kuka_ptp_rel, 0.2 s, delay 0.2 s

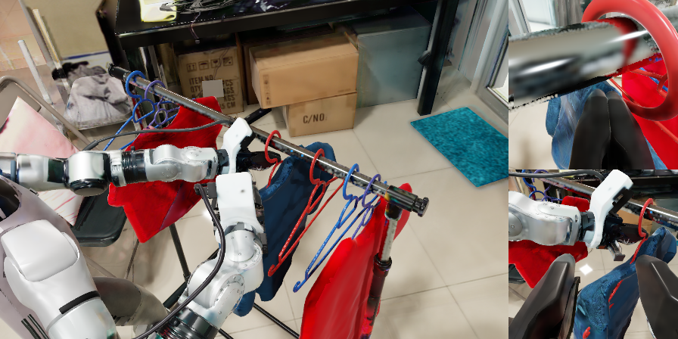R joints 13 -61 -23 -20 62 26 42, 284 -192 225, 70 68 -21, 69 -72 -1, 41. L joints -70 -14 -31 69 -31 11 11, 455 -132 149, 85 -45 -28, -47 -88 -1, 0. Camera -54 -559 735, 53 51 -68, 64 -77 -7

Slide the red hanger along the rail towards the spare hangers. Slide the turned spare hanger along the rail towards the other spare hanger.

R: PTP_REL {A1 0.07, A2 -0.10, A3 -0.01, A4 0.00, A5 0.12, A6 -0.06, A7 -0.07}
R: GRIP(42.1)
L: PTP_REL {A1 -0.08, A2 0.10, A3 -0.02, A4 -0.18, A5 0.02, A6 0.11, A7 -0.02}
